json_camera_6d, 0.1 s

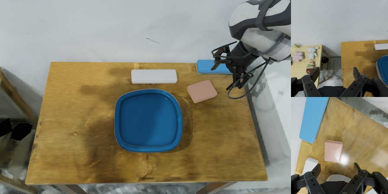R 270 -64 880, -32 53 78, 50 80 -34, 87. L -384 -88 536, -7 -3 100, 100 4 7, 88. Camera 852, 5 -49 -87
{"right": {"position": [0.270, -0.064, 0.880], "rotation": [0.803, -0.283, 0.525, 0.501, 0.797, -0.338], "gripper": 0.087}, "left": {"position": [-0.384, -0.088, 0.536], "rotation": [0.041, -0.999, -0.022, 0.997, 0.040, 0.073], "gripper": 0.088}}

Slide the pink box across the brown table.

{"right": {"position": [0.262, -0.067, 0.911], "rotation": [0.828, -0.120, 0.548, 0.393, 0.822, -0.413], "gripper": 0.087}, "left": {"position": [-0.384, -0.088, 0.536], "rotation": [0.041, -0.999, -0.022, 0.997, 0.040, 0.073], "gripper": 0.088}}
